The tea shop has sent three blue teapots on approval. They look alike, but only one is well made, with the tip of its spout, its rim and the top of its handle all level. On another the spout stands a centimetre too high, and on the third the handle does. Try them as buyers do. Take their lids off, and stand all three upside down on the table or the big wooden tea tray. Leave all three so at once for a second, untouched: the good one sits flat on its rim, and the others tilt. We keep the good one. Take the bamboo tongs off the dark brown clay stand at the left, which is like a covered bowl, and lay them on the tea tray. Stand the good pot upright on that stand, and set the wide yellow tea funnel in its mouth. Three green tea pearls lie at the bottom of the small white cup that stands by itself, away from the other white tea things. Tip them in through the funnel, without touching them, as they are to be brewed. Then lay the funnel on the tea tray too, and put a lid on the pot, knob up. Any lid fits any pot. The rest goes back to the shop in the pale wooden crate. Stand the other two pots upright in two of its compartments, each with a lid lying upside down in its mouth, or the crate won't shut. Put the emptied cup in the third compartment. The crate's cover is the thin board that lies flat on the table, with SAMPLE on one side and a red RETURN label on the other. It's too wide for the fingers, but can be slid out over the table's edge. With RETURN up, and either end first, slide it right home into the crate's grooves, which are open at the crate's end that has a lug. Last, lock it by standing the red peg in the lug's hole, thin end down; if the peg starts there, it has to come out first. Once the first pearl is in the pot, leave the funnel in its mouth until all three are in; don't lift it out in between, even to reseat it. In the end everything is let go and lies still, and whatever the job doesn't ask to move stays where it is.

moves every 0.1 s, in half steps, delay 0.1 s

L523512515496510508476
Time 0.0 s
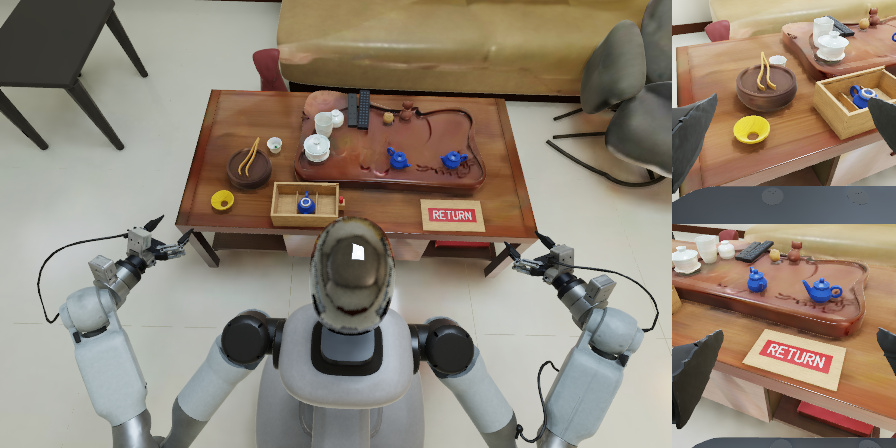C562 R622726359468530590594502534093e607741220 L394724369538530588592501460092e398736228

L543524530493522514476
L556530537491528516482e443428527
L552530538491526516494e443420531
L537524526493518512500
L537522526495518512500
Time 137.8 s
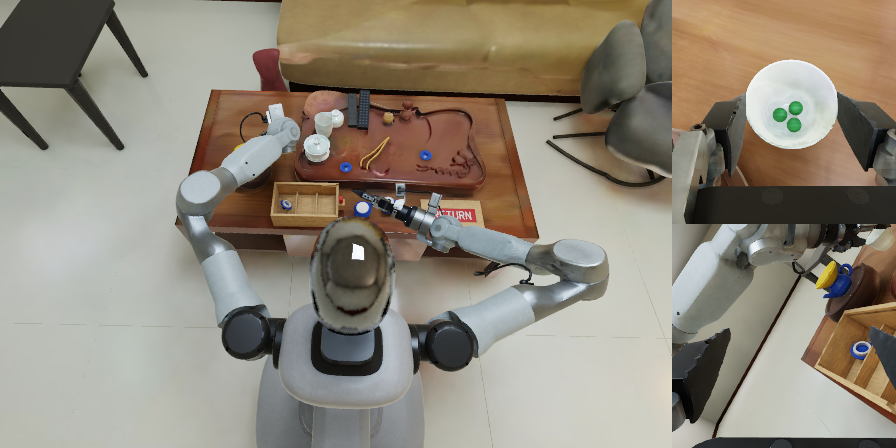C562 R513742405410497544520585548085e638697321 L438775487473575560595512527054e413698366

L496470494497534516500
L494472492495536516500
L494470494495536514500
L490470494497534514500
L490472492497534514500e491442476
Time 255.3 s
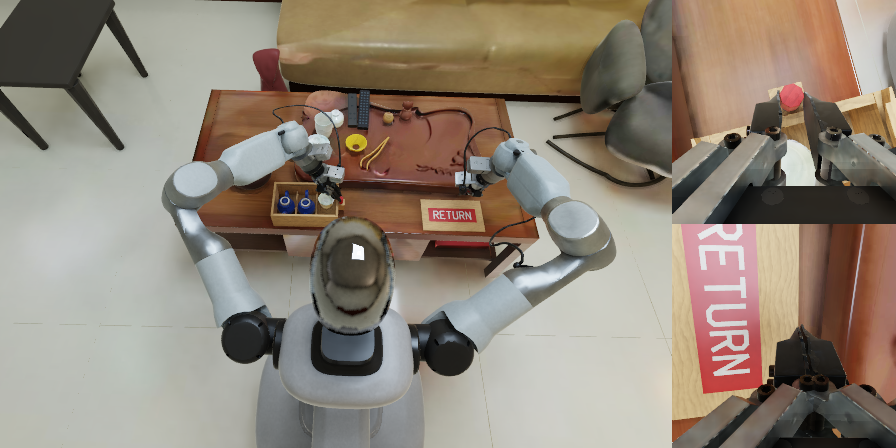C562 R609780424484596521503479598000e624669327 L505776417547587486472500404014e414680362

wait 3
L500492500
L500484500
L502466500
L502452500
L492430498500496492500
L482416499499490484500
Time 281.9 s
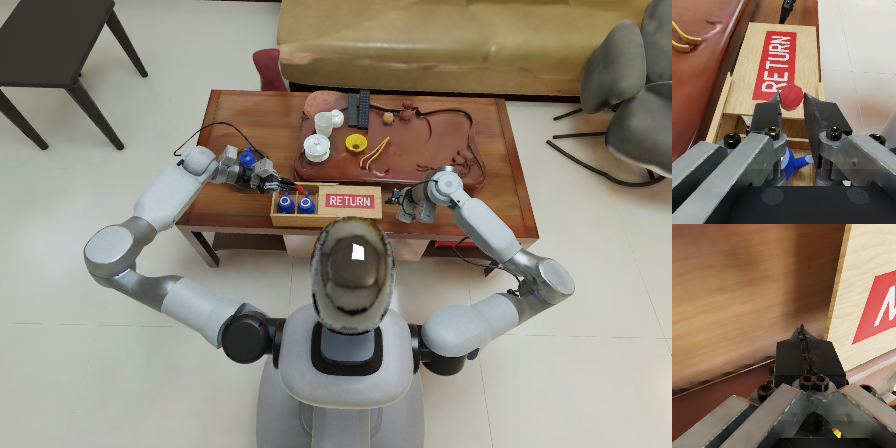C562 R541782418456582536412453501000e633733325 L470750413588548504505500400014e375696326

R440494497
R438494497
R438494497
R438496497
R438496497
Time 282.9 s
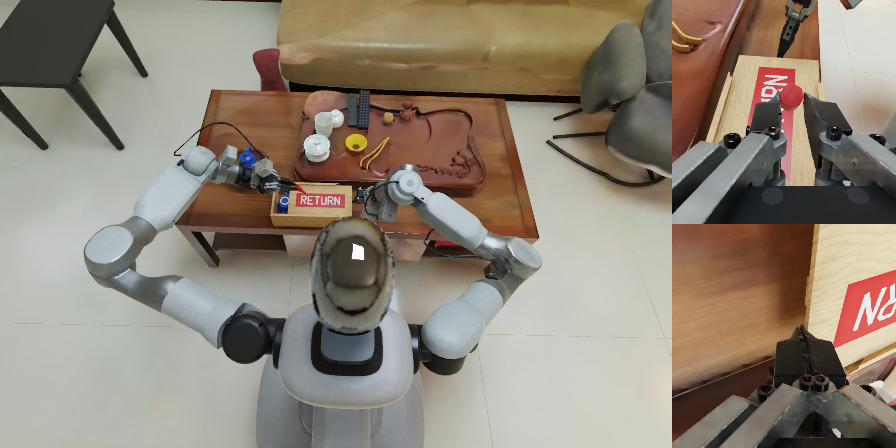C562 R512780418455582535412452500000e619737342 L470750413588548504505500400014e375696326

R472502503
R474502503
R470500501
R478500503
R484502503
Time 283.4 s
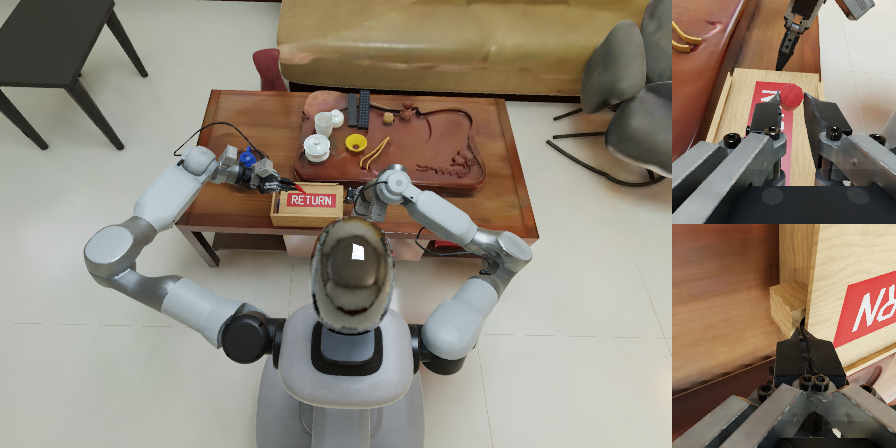C562 R506780418455582535412452500000e615737346 L470750413588548504505500400014e375696326

R488500501e495486512
R490498500e495484512
R490496500
R488500499
R488500499
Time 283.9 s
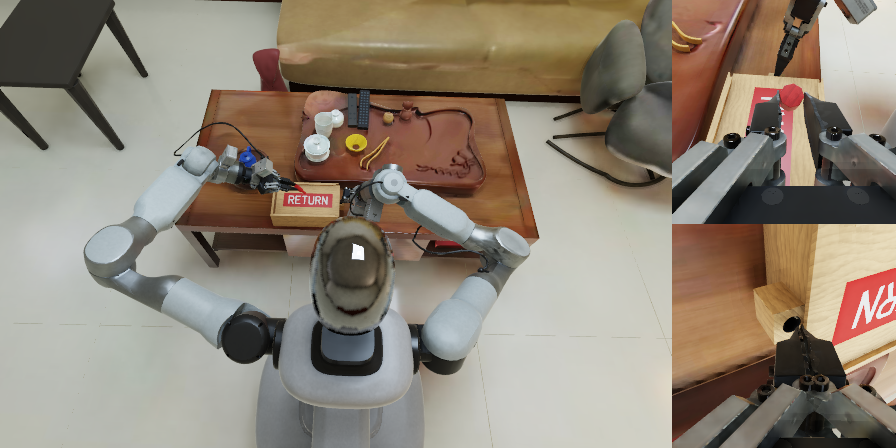C562 R503779418456582536412452500000e614735348 L470750413588548504505500400014e375696326

R488498499
R492498500e496486510
R494500498e498486508
R496500498
hold
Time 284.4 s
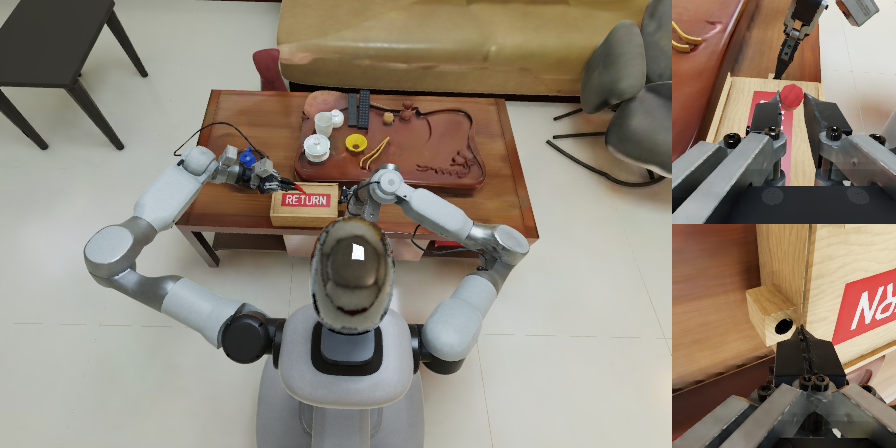C562 R502779418456582536412453500000e613734349 L470750413588548504505500400014e375695326

R496500498
R496500498
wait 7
R516484493 L524504505501502512500
R535470488 L551510510499504524500
R557458487502502498540 L566506507499506530500
R563458483502502496540 L560508507501506530500
R549464486504500498533 L546506506501506522500
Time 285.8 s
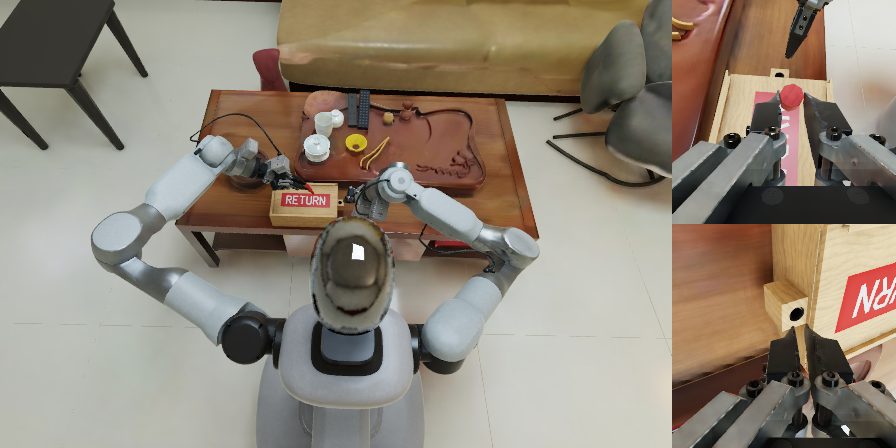C562 R508774415455583534412452501016e618731346 L480752415578562502503500400014e380690333

R549464484504500498515 L544510504499504522500
R555462475 L547516510499502526500
R555460479 L546514508501504524500
R555462477e540464458 L538522508501504522500
R557460475e542460454 L537528510501504524500
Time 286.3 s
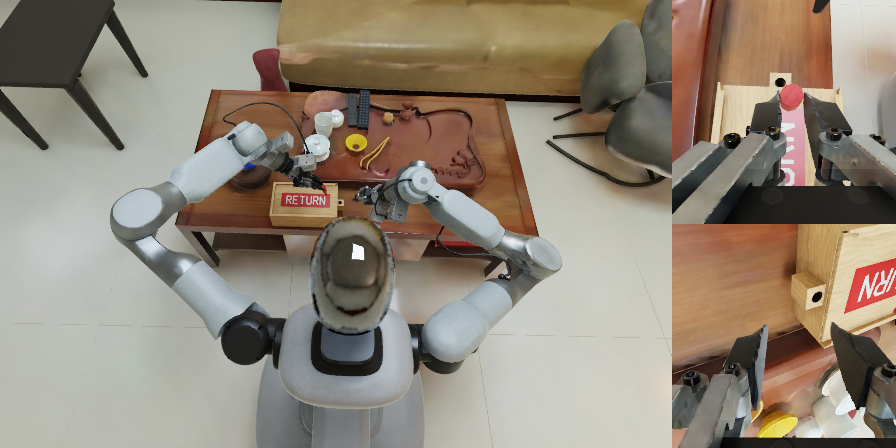C562 R520764409455582535412452500040e627725337 L492756416563577499499500400014e391681344

R555462477 L534530508499504524500
R553466475 L520528507499502516500
R551468476 L504528508500500510500
R547470482 L498530504500498508500
R537478486 L502522502
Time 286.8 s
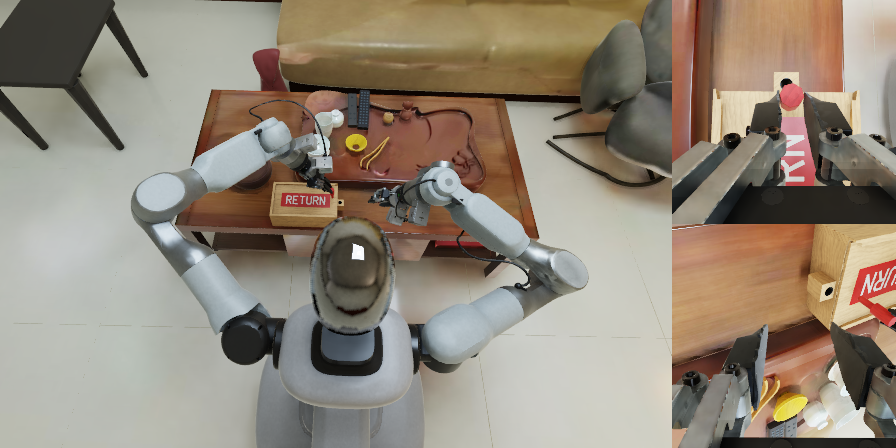C562 R531756402455582535412452500040e635719326 L498763418551586498497499400014e401677352

R533486488 L502512498
R532492491e517480469 L498506498e512484501
R528494493e515480471 Le514480499
R524498493
R520500493
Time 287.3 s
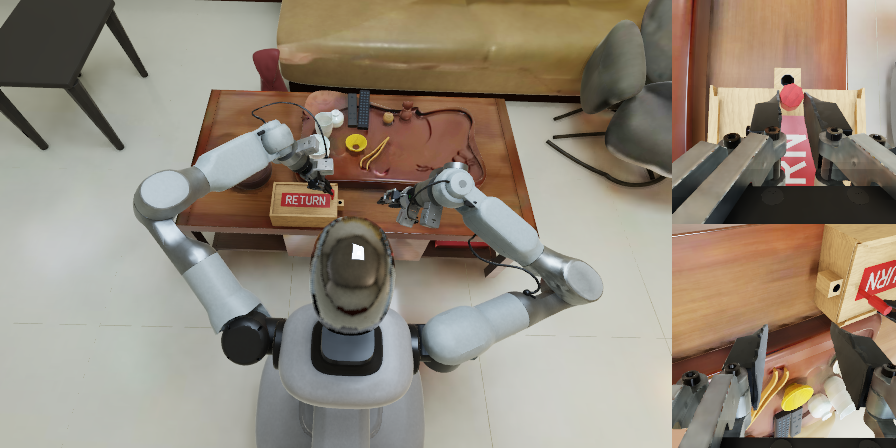C562 R537752399456582535412453500040e639715319 L498765418550587498497499400014e403675352

R518498495
R516498495
R516498495
R516498495 Le510488502
R514498497 Le510488502
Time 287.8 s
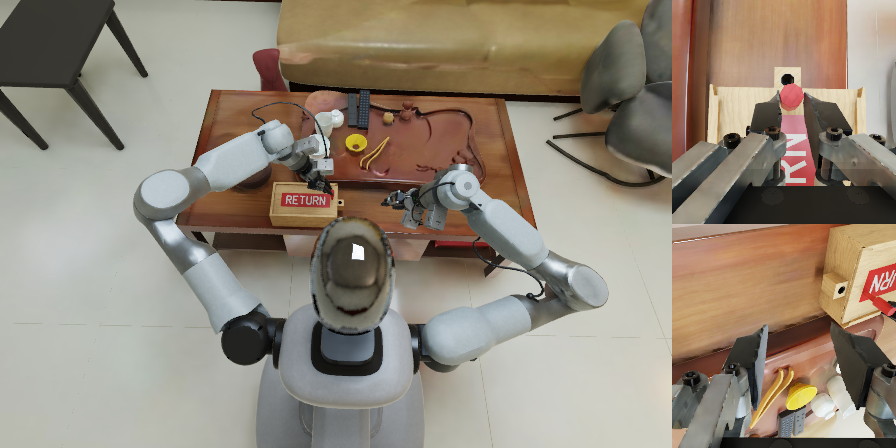C562 R540752397456582535412453500040e640714316 L498765418550587498497499400014e403674352

R510498500e506486490
R508498500e504486492
R510500500
R508502500
R506502500
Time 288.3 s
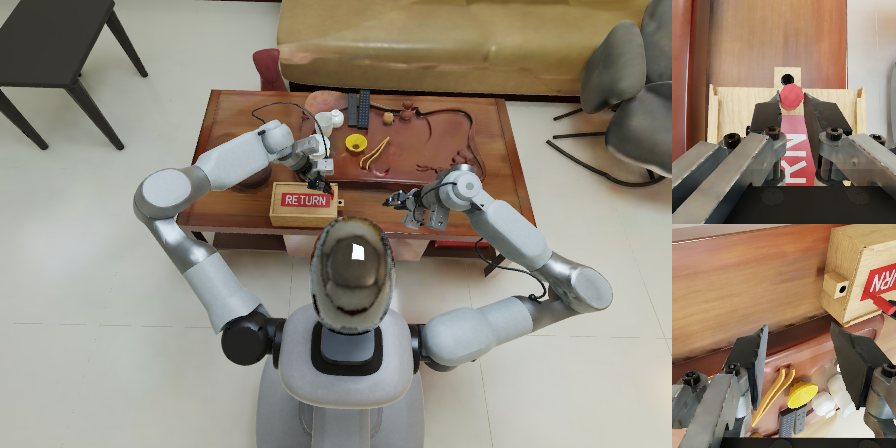C562 R541752397456582535412453500040e641713315 L498765418550587498497499400014e405673352

R506502502
R506502502
R506502502
R506500502
R506500502
R506502502
R506500502
R506500502
R506500502
R506500502 L520502499
R506500502 L538506498
R504500502 L536512496498502502500
L524516499
L510512502
L502508502
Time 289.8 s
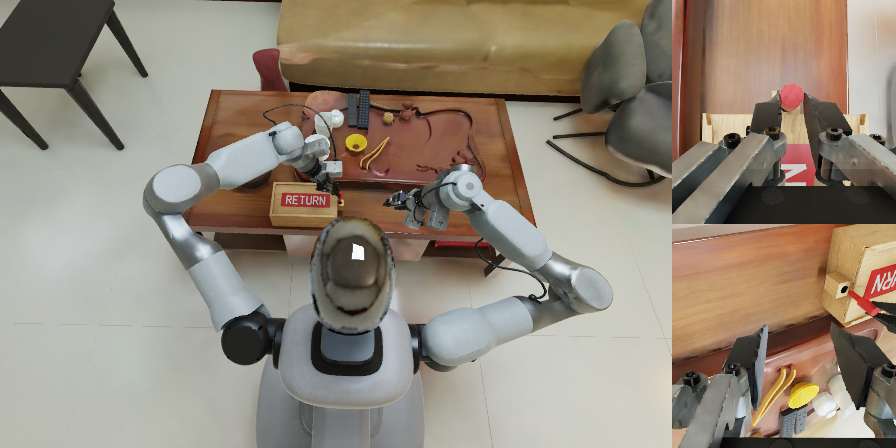C562 R541752397456583536412453500040e641713314 L504768417549587497496499400014e409673355

L500506502e506492500
L500506502e508490500
L498506502
L498506502
L498508502
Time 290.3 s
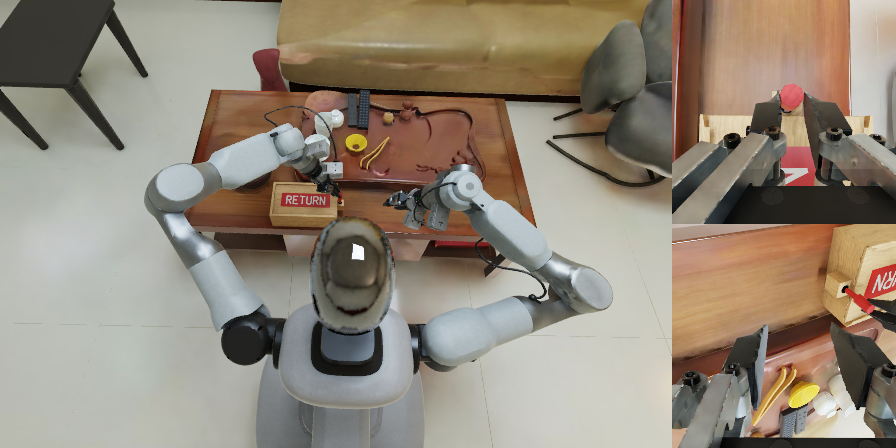C562 R542752397456583536412453500040e641713314 L504769417549587497497499400014e410673356

L498512500
L498516500
L500518500
L500514500
L498512500
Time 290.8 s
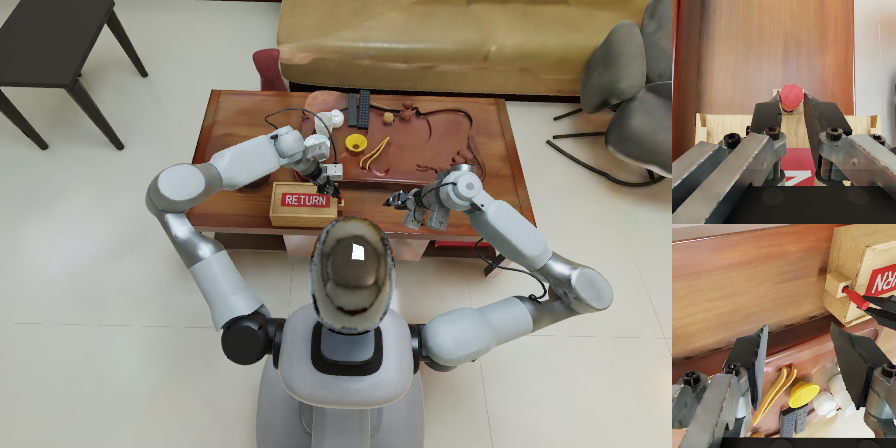C562 R542752397456583536412453500040e641713314 L504772417549587497497499400014e410674356

L498512500
L498514500
L498512500
L498512500
L500512500
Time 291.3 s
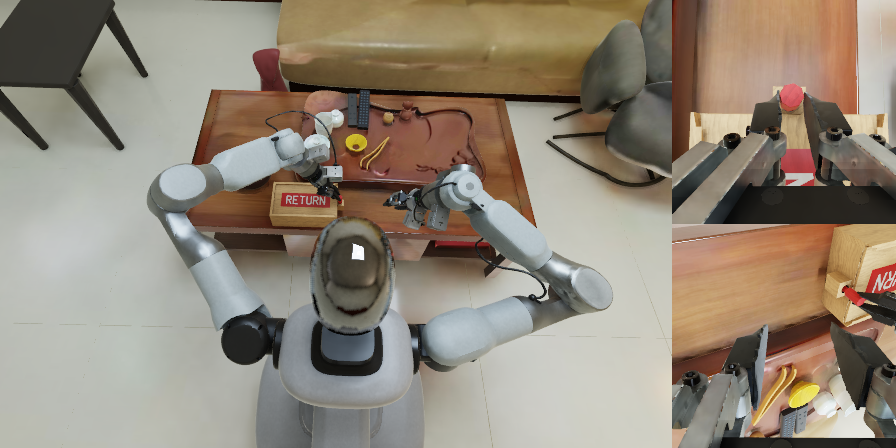C562 R542752397456583536412453500040e641713314 L504774417549587497497499400014e410675357

L498512500
L498506500500500500514
L498504500500500500509
L500502500500500500506
Le504494500
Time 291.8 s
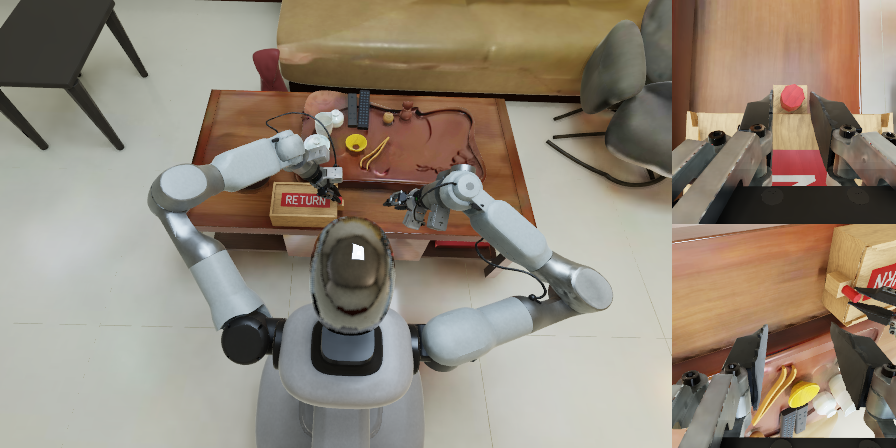C562 R542752397456583536412453500040e641713314 L504775417549587497497499400023e410675357

hold
hold
hold
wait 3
L488476501
L478452501
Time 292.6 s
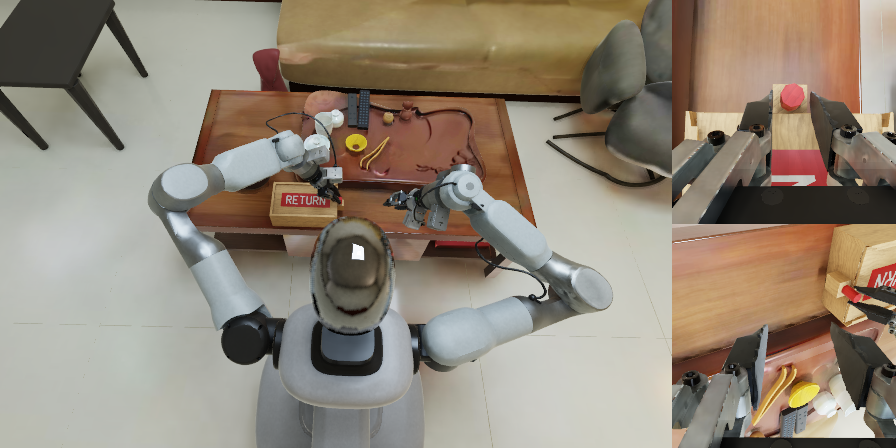C562 R542752397456583536412453500040e641713314 L504775417549587497496498400023e410674356

L460428498502500500517
L447422488502500502517
L435426475500498502513
L430434463
L432452461
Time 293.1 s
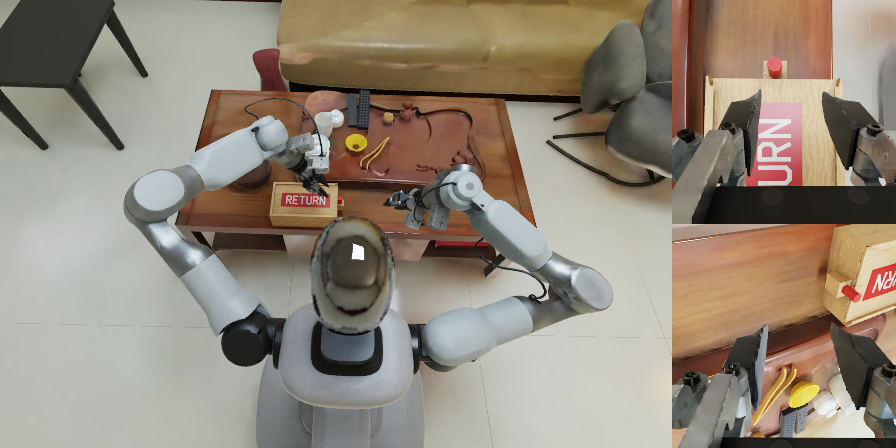C562 R542752397456583536412453500040e641713314 L492757414549587497497499400039e402667346

L444462463
L452472466
L469482477
L475486481
L475488481
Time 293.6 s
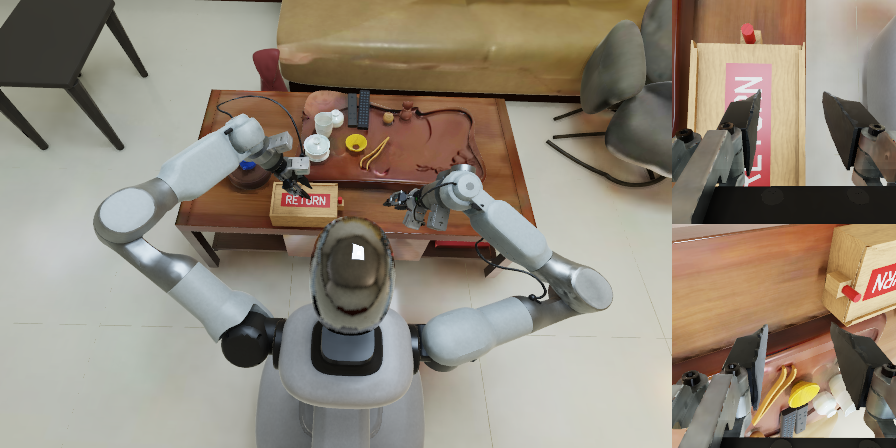C562 R542752397456583536412453500040e641713314 L480749406549587498497499400039e393665334

L475488485
L479490487
L483492489
L488494491
L490496490
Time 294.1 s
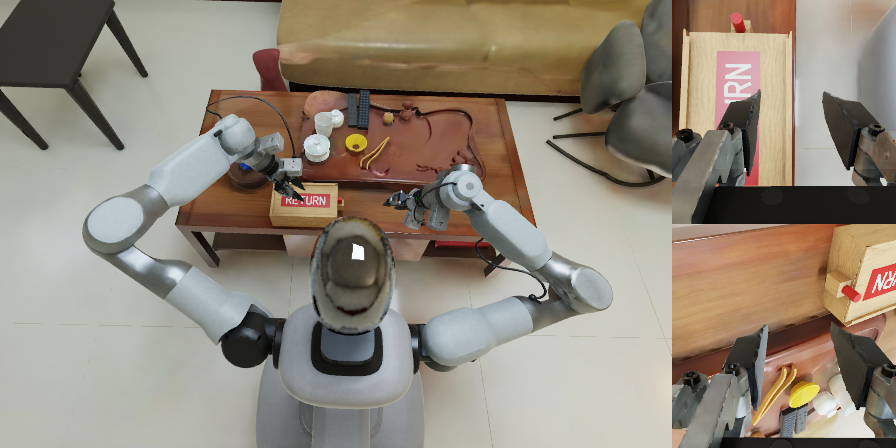C562 R542752397456583536412453500040e641713314 L475746403549587498497499400039e389665329

L490496492
L490496494e499490488
L490496494e501488488
L490496494
L494498494
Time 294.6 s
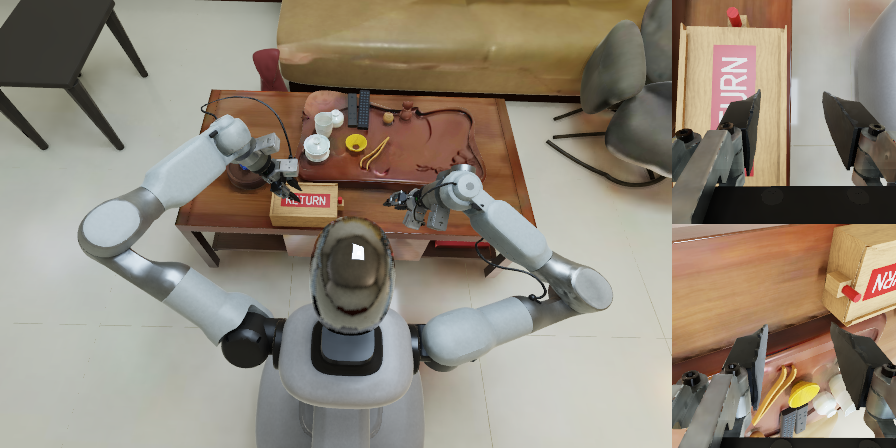C562 R542752397456583536412453500040e641713314 L473745402549587498497499400039e388664327

hold
hold
hold
hold
hold
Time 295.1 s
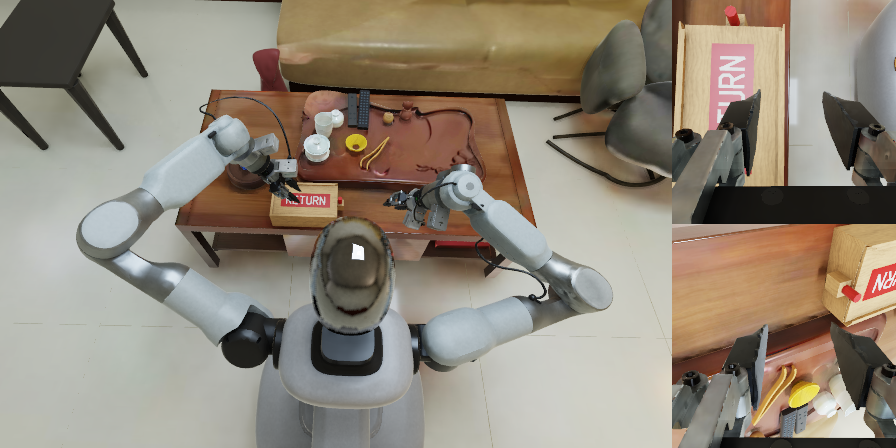C562 R542752397456583536412453500040e641713314 L472745401549587497497499400039e388664326

hold
hold
hold
hold
hold
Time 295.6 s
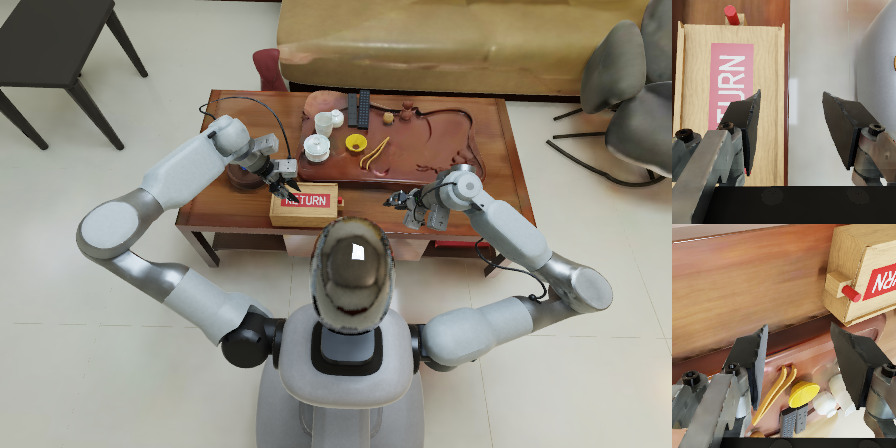C562 R542752397456583536412453500040e641713314 L472745401549587497497499400039e388664326

hold
hold
hold
hold
hold
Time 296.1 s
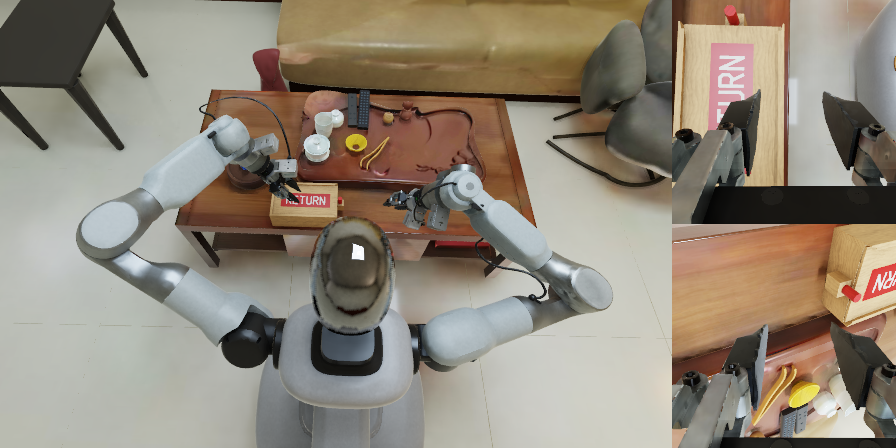C562 R542752397456583536412453500040e641713314 L472745401549587497497499400039e388664326

done
